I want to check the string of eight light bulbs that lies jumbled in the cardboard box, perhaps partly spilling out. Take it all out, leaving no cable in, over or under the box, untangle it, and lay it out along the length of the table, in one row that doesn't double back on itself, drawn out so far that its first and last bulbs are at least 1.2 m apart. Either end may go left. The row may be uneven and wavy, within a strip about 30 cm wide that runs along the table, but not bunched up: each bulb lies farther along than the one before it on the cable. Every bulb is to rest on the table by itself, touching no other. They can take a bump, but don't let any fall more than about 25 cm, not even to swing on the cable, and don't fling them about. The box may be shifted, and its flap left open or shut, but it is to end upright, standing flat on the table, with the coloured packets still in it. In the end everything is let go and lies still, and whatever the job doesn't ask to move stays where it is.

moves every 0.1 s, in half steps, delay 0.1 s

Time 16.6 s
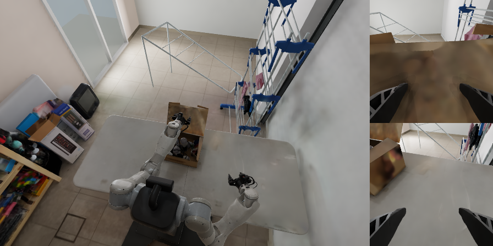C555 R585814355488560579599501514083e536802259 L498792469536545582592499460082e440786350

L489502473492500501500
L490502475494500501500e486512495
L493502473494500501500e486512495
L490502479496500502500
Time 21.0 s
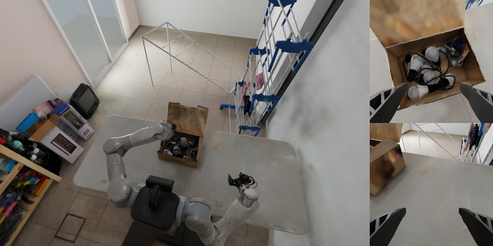C555 R585814355488560579599501514083e536802259 L478782409524592531584496446082e391743370

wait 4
L504504498e500500500
L515514495500504500500e506494503
L527526493498508502500e514486505
L535538489498510504500e521478508
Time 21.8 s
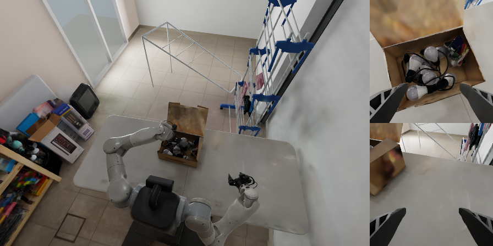C555 R585814355488560579599501514083e536802259 L480784408525592529583496444082e392742371

L537550492497512506500e527472509
L535560491497514508500e531466509
L526566497497516510500e533462507
L514570503497516512500e536458506
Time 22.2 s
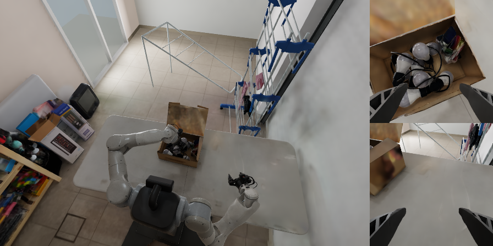C555 R585814355488560579599501514083e536802259 L488797406523594524576498435082e398735372

L499570512499514514500e536454504
L482566520500512516500e536450502
L465560529502512518500e534450497
L450550539504510520500e533450495
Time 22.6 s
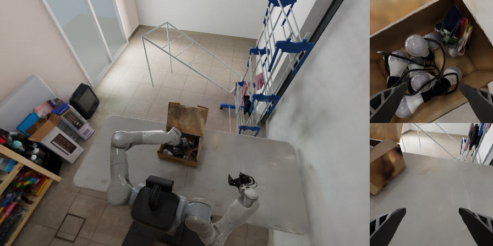C555 R585814355488560579599501514083e536802259 L485812409515597521569505427082e406725373

L439538544504508520500e531454493
L435524548504506519500e525456490
L435514546502504516500e521462490
L444506541503502512500e517468492
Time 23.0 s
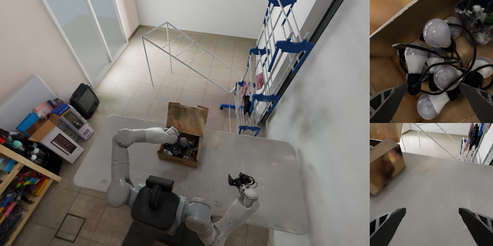C555 R585814355488560579599501514083e536802259 L472818418504598522564514424082e411717371

L455500532503500510500e513476493
L474498518503502506500e509486495
L491498507e504494498
hold
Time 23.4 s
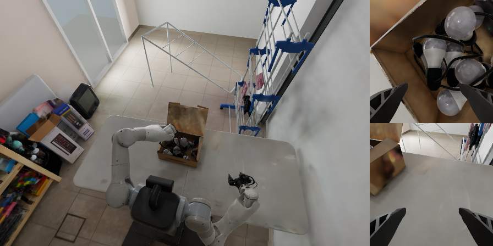C555 R585814355488560579599501514083e536802259 L466818422499597523563519425082e413713370

L502502496
L502502496
hold
hold
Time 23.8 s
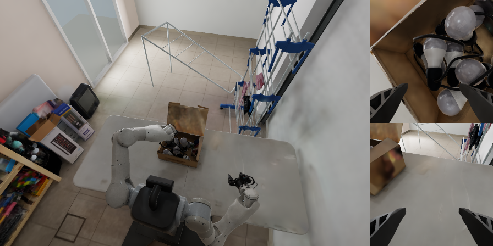C555 R585814355488560579599501514083e536802259 L466818422499597523563518424082e413713370

hold
hold
L500512502500500500473
L500524504500500502473
L500530504498498502486
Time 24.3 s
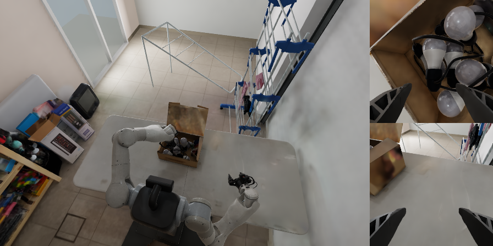C555 R585814355488560579599501514083e536802259 L466819422499597524562519424064e414713370

L499530506e524506502
L499530506e524502500
L497524506
L499524506
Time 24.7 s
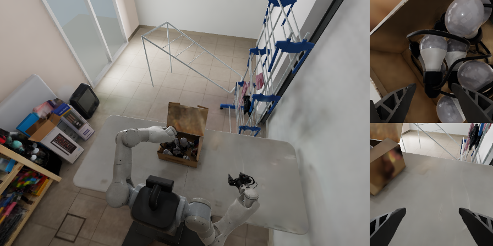C555 R585814355488560579599501514083e536802259 L466826423499597523562519424057e418716371

L500524504
L500520502
L498518504e516502500
L500516504e518500500
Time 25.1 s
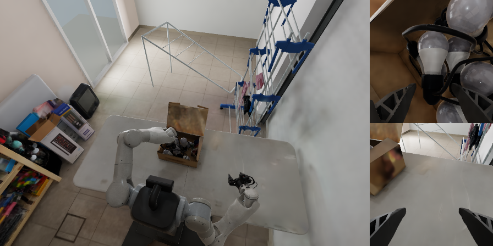C555 R585814355488560579599501514083e536802259 L466831423499597523562518424057e419718372

L499512506
L499512506
L498514504
L500512504
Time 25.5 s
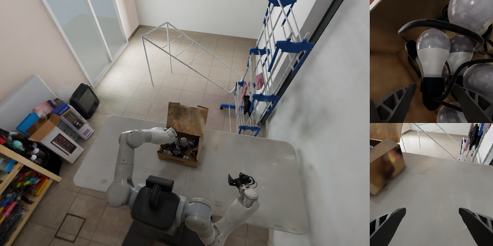C555 R585814355488560579599501514083e536802259 L466833424499597523563519424057e421719372

L500512504
L500510502
L500510502e514500499
L500510502e516500498
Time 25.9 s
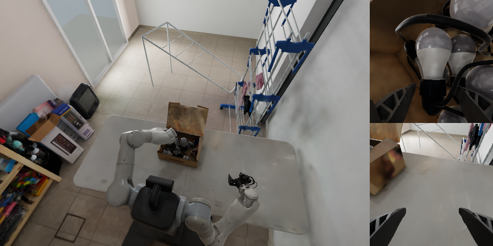C555 R585814355488560579599501514083e536802259 L466835425499597523563519424057e422720372

L499508506
L499506506
L500510502
L500510502
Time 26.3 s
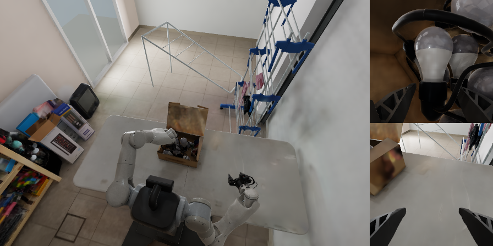C555 R585814355488560579599501514083e536802259 L466837425499597523563519424057e424721372

L500510504
L500508504500502500460
L500506502500502500460
L500504500500500500460
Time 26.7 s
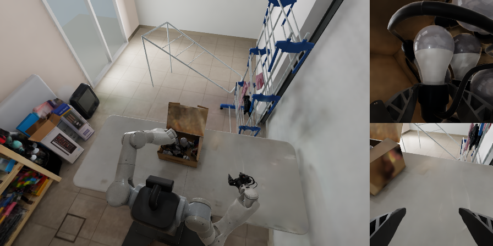C555 R585814355488560579599501514083e536802259 L466838426499597523562519424040e424722372

L500504500500498500461
L500504500500498500461
L500504500500500500460
hold
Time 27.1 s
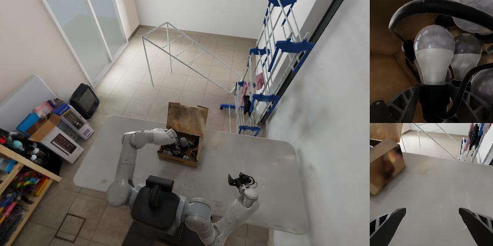C555 R585814355488560579599501514083e536802259 L466838426498597523562519424040e424722372

hold
hold
hold
hold
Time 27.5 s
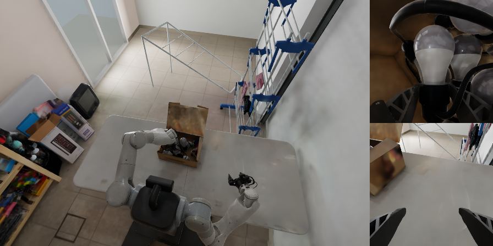C555 R585814355488560579599501514083e536802259 L466838426498597523562519424040e424722372

R496490504502496496500 L497492490
R489482507505490492500 L494482481
R481464512507482487500e527482474 L493464471
R474454516510478485500e535474467 L493450467
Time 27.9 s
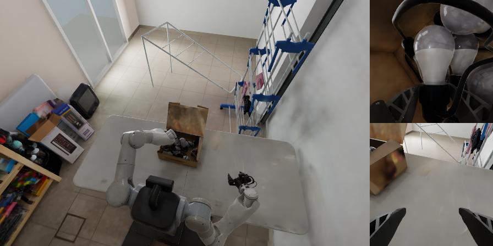C555 R583809357486557581598496520083e538801258 L465835422498597523562520424040e422717371

R470452515510474481500 L501436470500496496490
R468446517512470479500 L505428474503492494490
R466440519512470477500e542472484 L512418485505490490490
R468440521514472477500e546466482 L517412492505488488490
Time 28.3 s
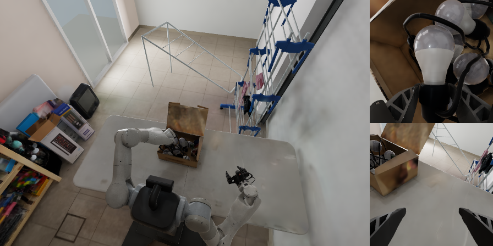C555 R577798361477552582590479538083e545797255 L465820417500597525567518428040e417707367

R466448517512470477500 L518408500507488489490
R466446519512470479500 L520410504509490489490
R466440521512470479500e548464501 L517410508513492491490
R466438521512472479500e553456497 L515410510515494491490
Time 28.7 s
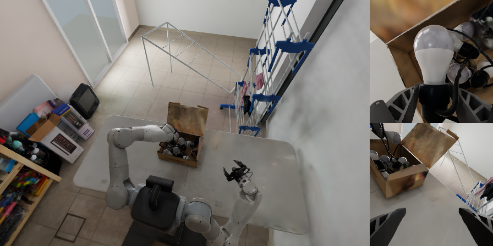C555 R570785365467548581575461554083e553791255 L468802418505595532574518435040e413697361

R468446519512472477500 L513408509517498494490
R468446519512470477500 L511408511519500494490
R468440519512470479500e549454513 L511408509521500494490
R468440521514472479500e551446511 L509408511521500494490
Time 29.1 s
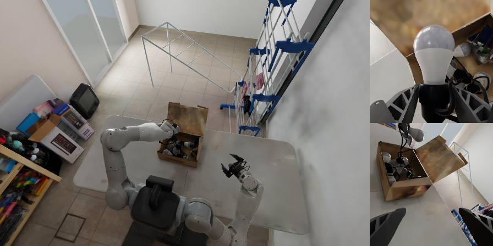C555 R563773369458547578555445563083e563783257 L470783421508589544575523439040e409688354

R470446519512472479500 L511408511519500494490
R470446519512470479500 L509406511519500494490
R470442521514472479500 L509410511519500494490
R470442521514472479500e544430518 L509414511519500494490
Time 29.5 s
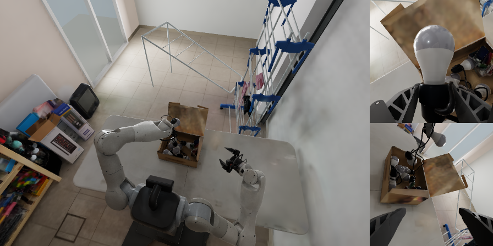C555 R556762373449547572531432566083e573772261 L472765423511582556576529442040e406682347

R472444519512474479500e543422514 L507422509517500494490
R476454516510476481500 L507428509515500495490
R481464512507482487500 L505444507510500497490
R489474509505488490500 L505454507508500497490
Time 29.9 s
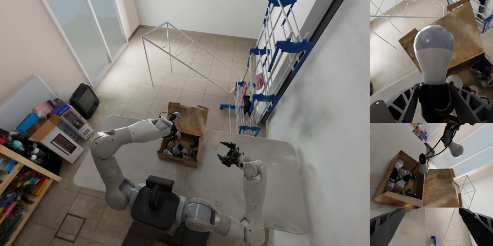C555 R551752376443548566510424564083e579760265 L473752425513576563577532445040e404679342

R495486506503494494500 L504472504506500497490
R500496504 L504486502
L502494500
L502494500
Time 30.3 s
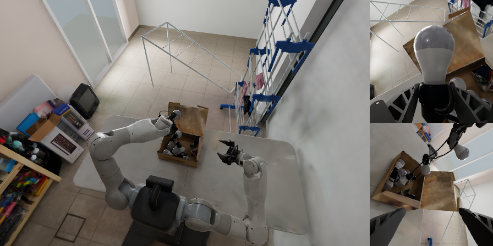C555 R550750377442549565507423564083e581756266 L473749425514575565577533446040e403679341

L502494500
L502494500
L500496502
L500498502
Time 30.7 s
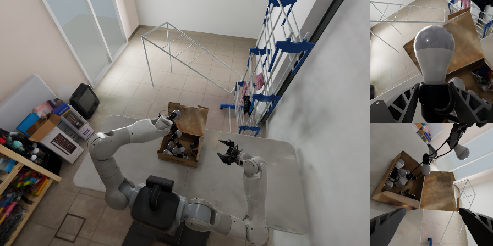C555 R550750377442549565507423564083e581756266 L473749425514574565577533446040e403678341

L500498500
hold
L500480502504498498490
L500464504506498497490
L499432508513496491490
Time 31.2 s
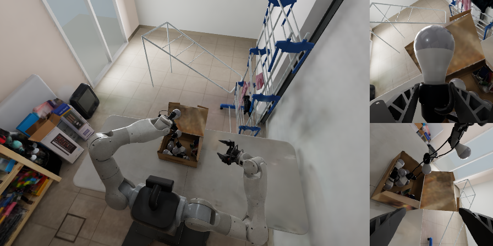C555 R550750377442549565507423564083e581756266 L474745425515572567578533447040e402678339

L495410514517494488490
L494390516521494488490
L494386516521494486490
L496384516521494486490
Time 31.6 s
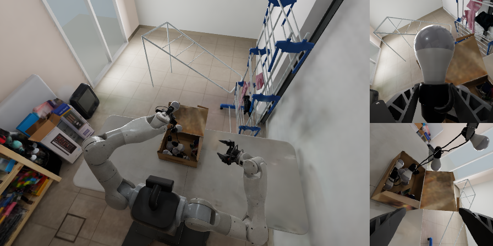C555 R550750377442549565507423564083e581756266 L472725428517561577583533455040e399675333

L494384516521492486490
L495382514523492486490
L495382514523494486490
L496384516523494486490e495498491
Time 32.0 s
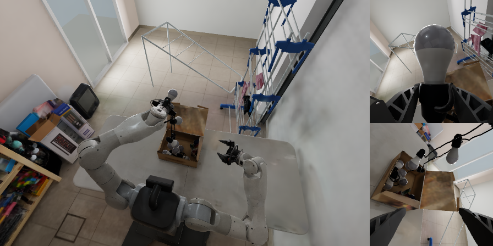C555 R550750377442549565507423564083e581756266 L471701431519547587588531464040e398674329

L494382516523494486490e500498496
L495390514519494486490
L493394513519494488490
L497418510517496492490
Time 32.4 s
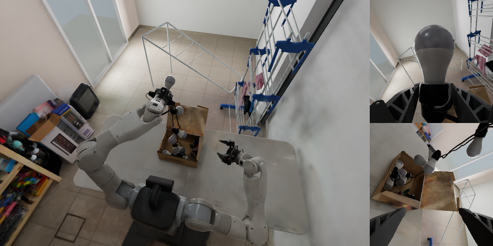C555 R550750377442549565507423564083e581756266 L470679434518532593592528472040e398673327

L497440508511496493490
L500470502504498496490
L500488502
hold
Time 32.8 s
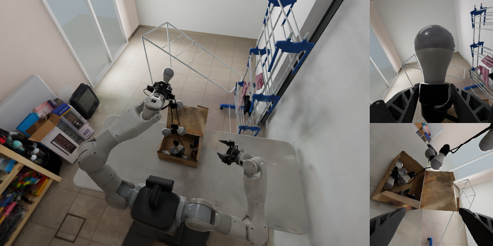C555 R550750377442549565507423564083e581756266 L470672434518527595593526475040e400673326

hold
hold
hold
hold
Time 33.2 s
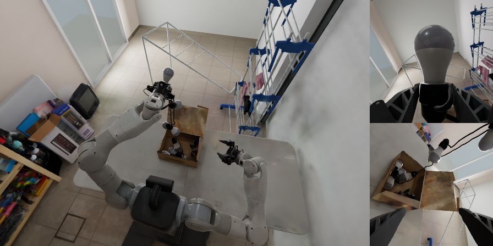C555 R550750377442549565507423564083e581756266 L470672435518526595593526475040e400673326

hold
hold
hold
hold
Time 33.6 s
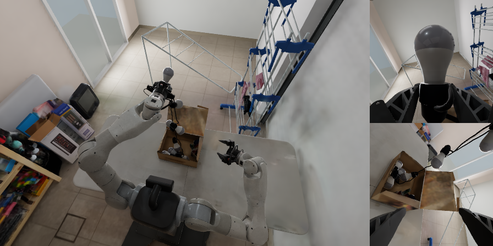C555 R550750377442549565507423564083e581756266 L470672435518526595593526475040e400673327

hold
hold
hold
hold
